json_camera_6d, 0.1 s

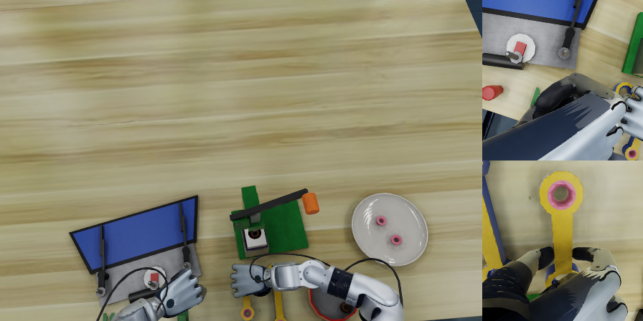R 12 312 959, -3 40 92, -100 2 -4, 16, tips 10 80 134, 12 108 133, -1 78 86, -15 79 84, -29 84 78. L -115 281 859, -5 15 99, 90 -41 11, 28, tips -6 79 133, -8 120 132, 4 82 83, 18 84 81, 32 88 73. Camera 1030, -2 -43 -90
{"right": {"position": [0.012, 0.312, 0.959], "rotation": [0.036, 0.916, -0.399, -0.999, 0.022, -0.040], "gripper": 0.016, "thumb": [0.010, 0.080, 0.134], "index": [0.012, 0.108, 0.133], "middle": [-0.001, 0.078, 0.086], "ring": [-0.015, 0.079, 0.084], "little": [-0.029, 0.084, 0.078]}, "left": {"position": [-0.115, 0.281, 0.859], "rotation": [-0.423, -0.898, 0.118, 0.905, -0.413, 0.106], "gripper": 0.028, "thumb": [-0.006, 0.079, 0.133], "index": [-0.008, 0.120, 0.132], "middle": [0.004, 0.082, 0.083], "ring": [0.018, 0.084, 0.081], "little": [0.032, 0.088, 0.073]}}

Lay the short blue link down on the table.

{"right": {"position": [0.009, 0.314, 0.964], "rotation": [0.081, 0.938, -0.337, -0.996, 0.061, -0.067], "gripper": 0.000, "thumb": [0.011, 0.080, 0.134], "index": [0.012, 0.108, 0.133], "middle": [-0.001, 0.078, 0.086], "ring": [-0.015, 0.079, 0.084], "little": [-0.029, 0.084, 0.078]}, "left": {"position": [-0.115, 0.282, 0.859], "rotation": [-0.426, -0.897, 0.117, 0.904, -0.415, 0.108], "gripper": 0.032, "thumb": [-0.005, 0.080, 0.132], "index": [-0.008, 0.120, 0.132], "middle": [0.004, 0.082, 0.083], "ring": [0.018, 0.084, 0.081], "little": [0.032, 0.088, 0.073]}}
